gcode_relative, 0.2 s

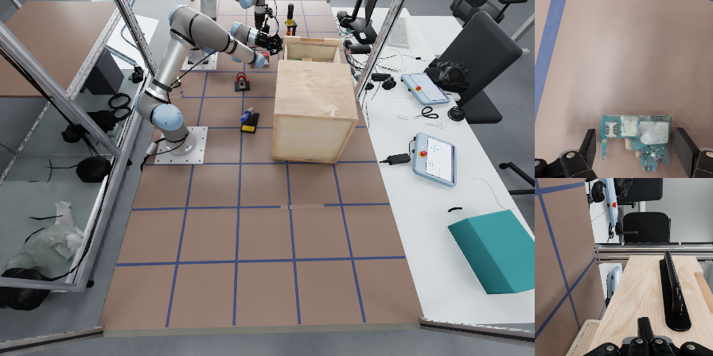R 566 140 220, 92 -34 -17, 16 -6 99, 0. L 421 635 13, 0 0 -100, 34 -94 0, 70. Camera 424 -1124 996, 2 48 -88, 100 -2 2

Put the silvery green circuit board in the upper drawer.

T1 G91 G1 X-0.1 Y0.3 Z0.3 A0.0 B0.0 C0.0 S0.2
T2 G91 G1 X0.0 Y0.0 Z0.0 A0.0 B0.0 C0.0 S70.2
